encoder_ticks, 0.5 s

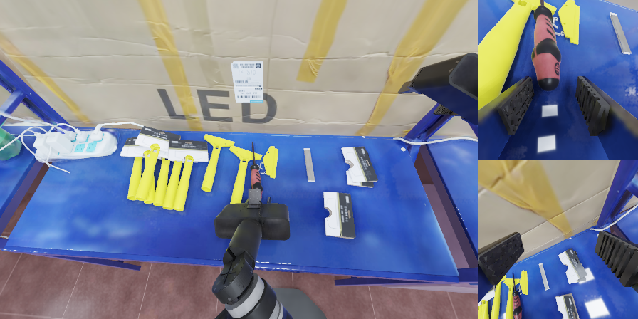R joints 126 -105 -92 -99 -17 92 28, 588 -207 240, 69 -3 -73, -37 -88 -31, 79. L joints -77 -96 147 -108 40 73 -54, 440 111 26, 64 -17 -75, -4 -98 19, 45. Camera 252 139 559, 51 5 -86, 3 -100 -3
3481,854,1006,921,1855,3092,2362,79,1172,950,3726,820,2499,2873,1433,45

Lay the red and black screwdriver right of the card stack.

3481,854,1006,921,1855,3092,2362,80,1160,918,3707,853,2527,2887,1399,44
